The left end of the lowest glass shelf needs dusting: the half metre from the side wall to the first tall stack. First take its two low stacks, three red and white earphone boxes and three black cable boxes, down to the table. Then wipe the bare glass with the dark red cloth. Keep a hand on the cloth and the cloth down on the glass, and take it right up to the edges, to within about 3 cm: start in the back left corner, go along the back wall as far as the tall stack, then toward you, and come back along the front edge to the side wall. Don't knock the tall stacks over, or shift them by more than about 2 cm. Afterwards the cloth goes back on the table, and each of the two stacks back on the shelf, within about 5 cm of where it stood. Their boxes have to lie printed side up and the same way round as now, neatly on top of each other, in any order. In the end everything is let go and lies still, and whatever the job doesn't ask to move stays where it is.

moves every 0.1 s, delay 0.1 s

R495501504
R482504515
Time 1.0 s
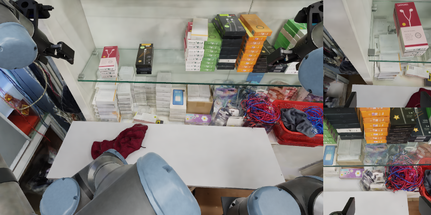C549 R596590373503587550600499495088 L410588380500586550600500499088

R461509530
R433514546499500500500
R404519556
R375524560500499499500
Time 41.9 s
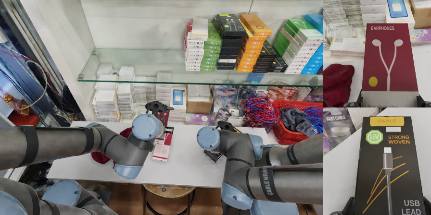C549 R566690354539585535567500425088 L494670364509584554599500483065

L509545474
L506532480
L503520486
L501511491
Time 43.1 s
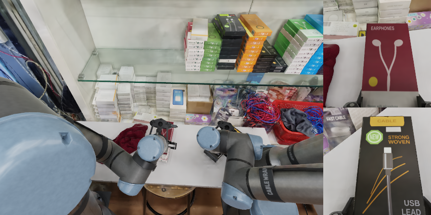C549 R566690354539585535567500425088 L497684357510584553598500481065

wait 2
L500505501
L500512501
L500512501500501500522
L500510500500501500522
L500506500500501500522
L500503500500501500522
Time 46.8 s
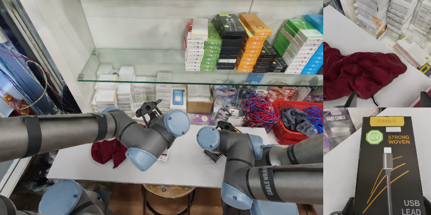C549 R566690354539585535567500425088 L477662359460580544574501567087

L481484505501466502500
L482485505501467503500
L483486504501467503500
L483486504501467503500
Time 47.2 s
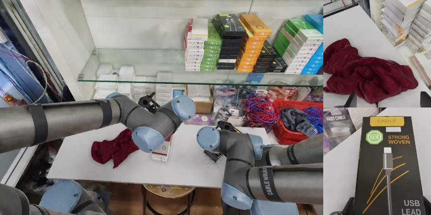C549 R566690354539585535567500425088 L472657361446579529549501587087

L484486504501467503500
L484487503501466503500
L484487503501466503500
L485487503501466503500
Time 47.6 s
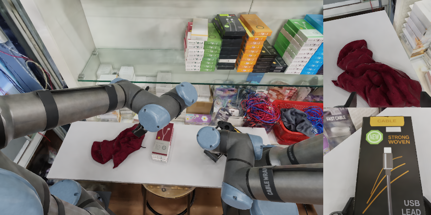C549 R566690354539585535567500425088 L468654361438577514523501597087

L485487503501466503500
L485487504500466503500
L485487504500467503500
L485487504500467503500
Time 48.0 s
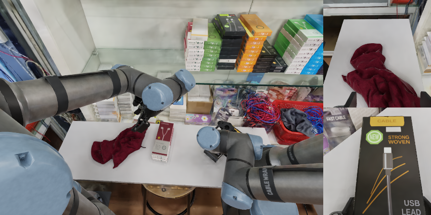C549 R566690354539585535567500425088 L464651362435576496495501600087

L487489503501471502500
L489490503501475502500
L493493502501482501500
L496496501500489501500
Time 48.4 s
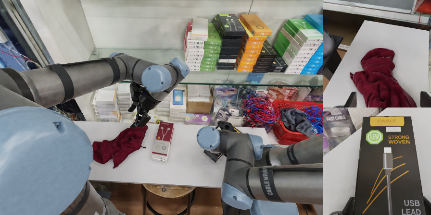C549 R566690354539585535567500425088 L461649363436575481472500596087

L498498501500494501500
hold
hold
hold
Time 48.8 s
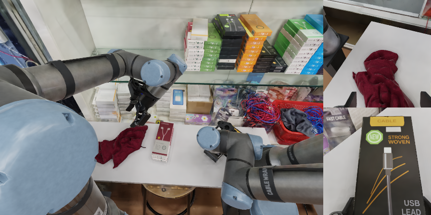C549 R566690354539585535567500425088 L461648363436574478468500595088

hold
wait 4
L497509500500499499500
L489533501500496499500
L477565498500492500500
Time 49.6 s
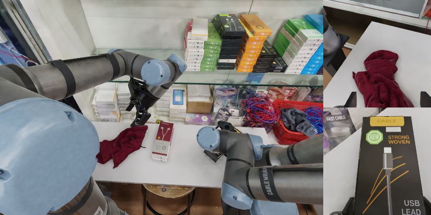C549 R566690354539585535567500425088 L461649363437574478467500594088

L464594492500488500500
L455610483500485500500
L453608476500485500500
L460589474500487500500
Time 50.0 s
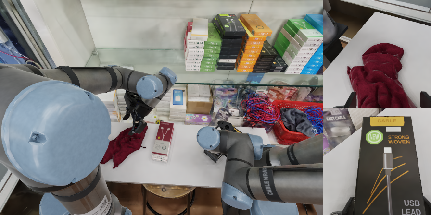C549 R566690354539585535567500425088 L454668362439574473459500591088

L471560479500491500500
L482536485500495500500
L491519491
L495509495
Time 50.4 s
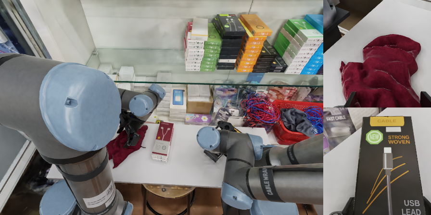C549 R566690354539585535567500425088 L446685357442574467451500587088

L498504497
L499502498
hold
hold
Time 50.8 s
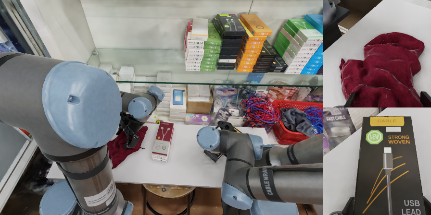C549 R566690354539585535567500425088 L445686356442574467451500587088

hold
hold
hold
hold
L500501501
hold
L500502501
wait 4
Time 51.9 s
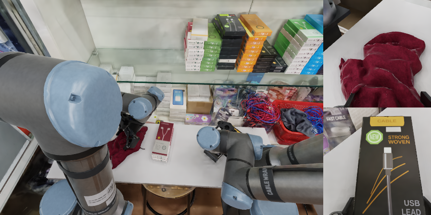C549 R566690354539585535567500425088 L445687356442574467451500587088

L500501500
hold
hold
L499500499
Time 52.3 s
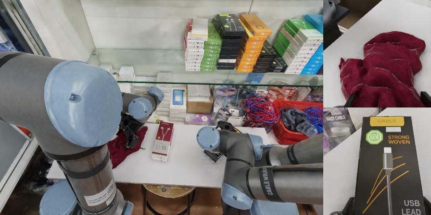C549 R566690354539585535567500425088 L445687356442574467451500587088

L499499499500500500493
L499498499500500500493
L499497499500499500489
L500496500500500500489
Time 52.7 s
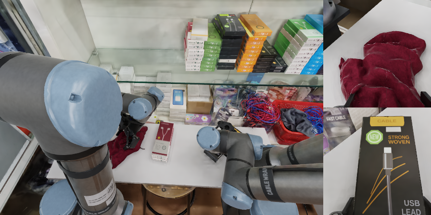C549 R566690354539585535567500425088 L445687356442574467451500587086

L500496500500500500490
L500496500500500500492
L500496501500500500491
L500496501500500500493
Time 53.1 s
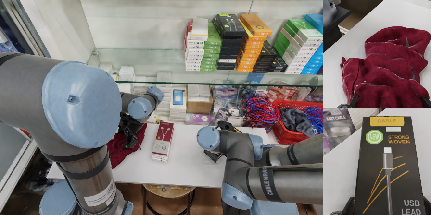C549 R566690354539585535567500425088 L445686356442574467451500587075

L501496501500500500491
L501496501500500500492
L501496501500500500491
L501496501500500500492
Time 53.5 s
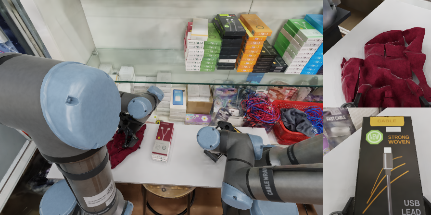C549 R566690354539585535567500425088 L445686356442574467451500587068

L501496501500500500491
L501495501500500500493
L501495501500500500491
L501495501500500500492
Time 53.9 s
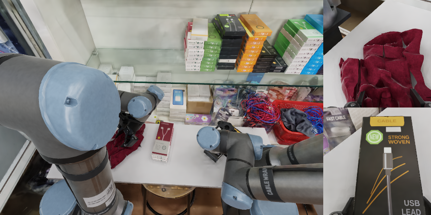C549 R566690354539585535567500425088 L445685356442574467451500587063

L501496501500500500492
L501496501501500500493
L501496500501500500489
L501496500501499500490
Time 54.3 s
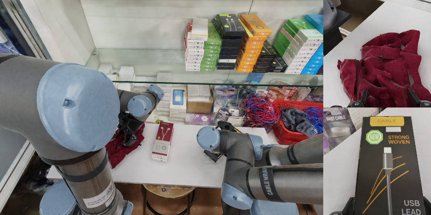C549 R566690354539585535567500425088 L445684356441574467451500587055

L500496500500499500485
L500496500500500500486
L501497500500500500482
L501496501500500499484
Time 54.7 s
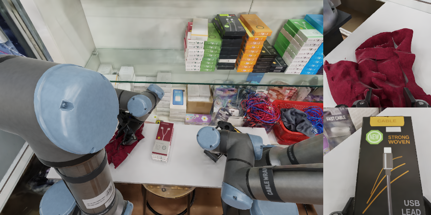C549 R566690354539585535567500425088 L445683356441574467451500587042

L501496501500500499476
L501496501500500499478
L501496501500500500466
L500497501500500500469
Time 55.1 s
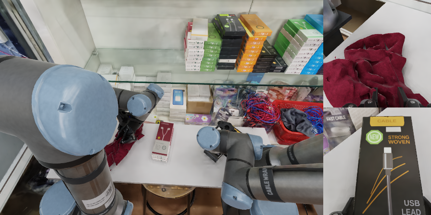C549 R566690354539585535567500425088 L445683356442574467451500587027

L500497500500500500478
L501498500500500500480
L501498501500500500480
L501498501500500500481
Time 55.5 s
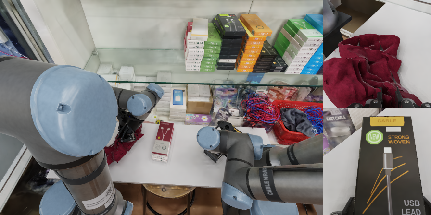C549 R566690354539585535567500425088 L445682356442574467451500587019

hold
L501499501
L500500500
hold
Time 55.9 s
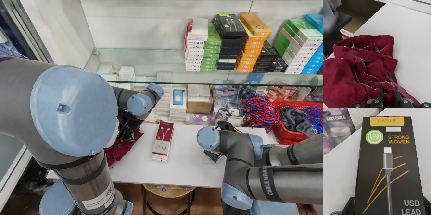C549 R566690354539585535567500425088 L445682356442574467451500587017

hold
hold
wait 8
L500500500500500500540
L500500500500500500540
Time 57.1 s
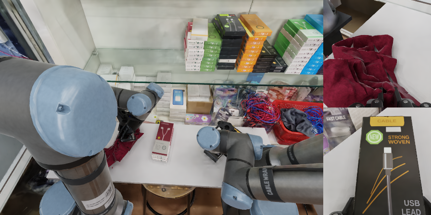C549 R566690354539585535567500425088 L445682356442574467451500587017

L500500500500500500540
L500500500500500500540
L500500500500500500540
L500500500500500500540
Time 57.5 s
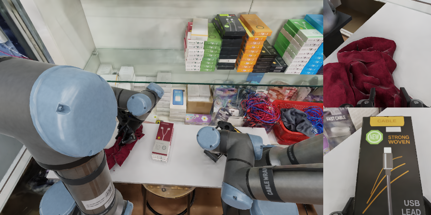C549 R566690354539585535567500425088 L445682356442574467451500587052

L500500500500500500536
L500500500500500500531
L500500500500500500526
L500500500500500500514
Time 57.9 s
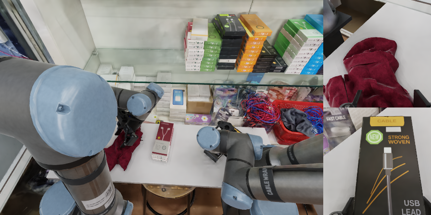C549 R566690354539585535567500425088 L445682356442574467451500587085

hold
hold
hold
hold
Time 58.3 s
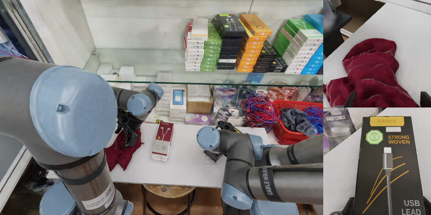C549 R566690354539585535567500425088 L445682356442574467451500587088

hold
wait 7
L501500499500496500500
L502501498500493500500
L503502495500487499500
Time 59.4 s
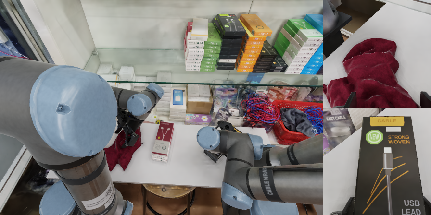C549 R566690354539585535567500425088 L445682355442574466449500586088

L504503495501483499500
L504503495501484499500
L504503495501483499500
L504503495501483499500
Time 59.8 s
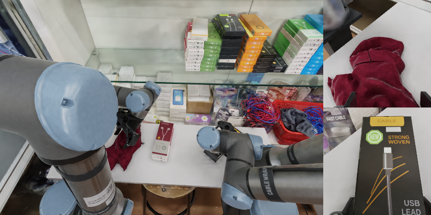C549 R566690354539585535567500425088 L445683354448575459439500579088

L504503495501483499500
L503503496501487499500
L503502496501487499500
L503502496500488500500
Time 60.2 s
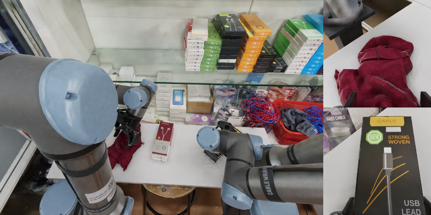C549 R566690354539585535567500425088 L446683353453575454430500572088

L503502497500490500500
L502503498500492500500
L502503499500495500500
L501504500
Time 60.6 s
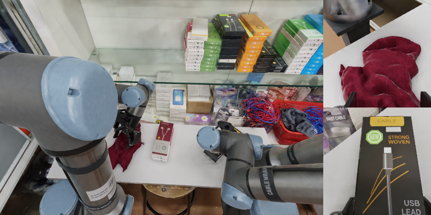C549 R566690354539585535567500425088 L447684352457576450424500565088

L501504500
L500504501
L500504501
L500505500
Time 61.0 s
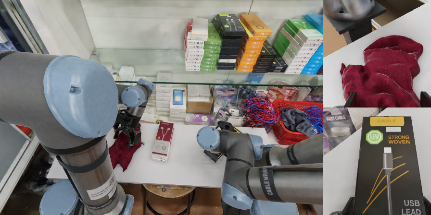C549 R566690354539585535567500425088 L447684352458576450423500564088

L500505500
L500505500
L500505500
L500505500
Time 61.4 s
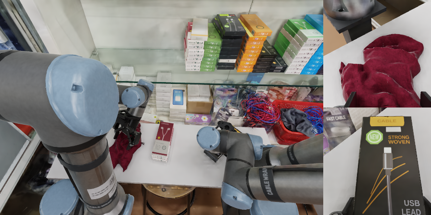C549 R566690354539585535567500425088 L447685352458576450423500564088

L500504500
L500503500
hold
hold
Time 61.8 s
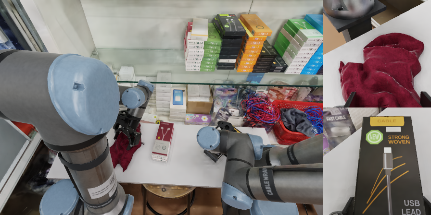C549 R566690354539585535567500425088 L447686352458576450423500564088

hold
hold
hold
hold
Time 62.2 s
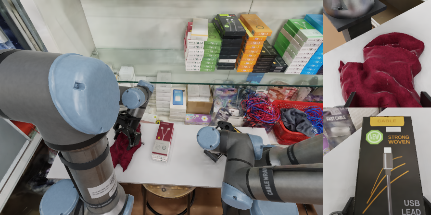C549 R566690354539585535567500425088 L447686352458576450423500564088

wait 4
L500501499
hold
L500502499
hold
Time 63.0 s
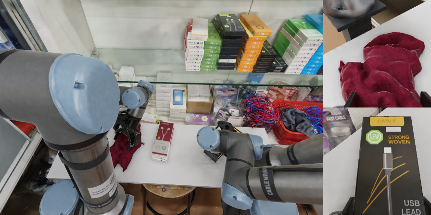C549 R566690354539585535567500425088 L447687352458576450423500564088

hold
hold
hold
hold
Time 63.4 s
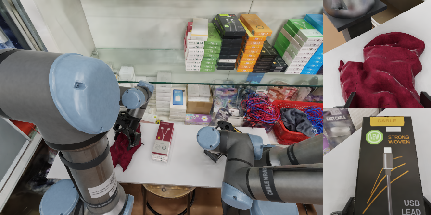C549 R566690354539585535567500425088 L447687352458576450423500564088

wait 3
L500499500500499500493
L500498500500499500493
L500498500500499500489
L499497500500500500489
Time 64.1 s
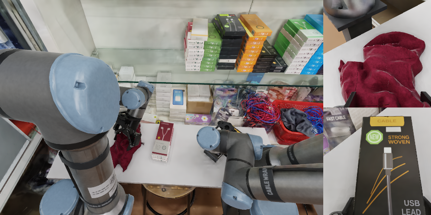C549 R566690354539585535567500425088 L447687352459576449423500563083

L499497500500500500491
L499496501501500500493
L500496501501500500492
L500495501501500500493
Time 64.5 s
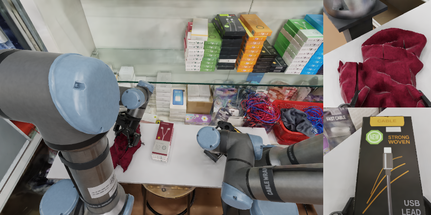C549 R566690354539585535567500425088 L447687352459576449423500563076

L500495501500500500491
L500495501500500500492
L500496501500500500491
L500496501500500500492
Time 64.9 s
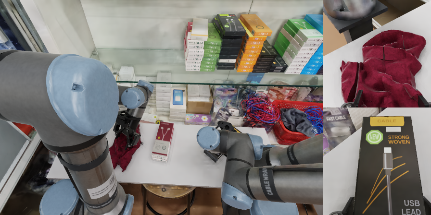C549 R566690354539585535567500425088 L447686352459576449423500563068

L500496501500500500491
L500496501500500500492
L500496501500500500491
L500496501500500500492
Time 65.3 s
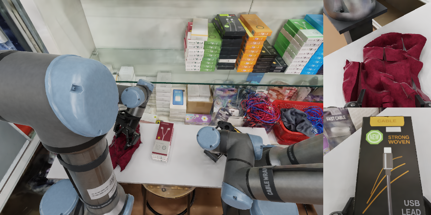C549 R566690354539585535567500425088 L447685352459575449423500563063

L500496501500500500491
L500496500501500500492
L500496500501500500488
L500495500501500500490
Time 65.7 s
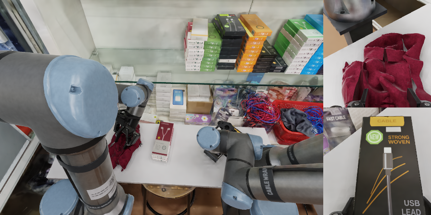C549 R566690354539585535567500425088 L447684352459575449423500563056

L500495500501500500485
L500495500500500500486
L501493500500500500481
L502491501500500499484
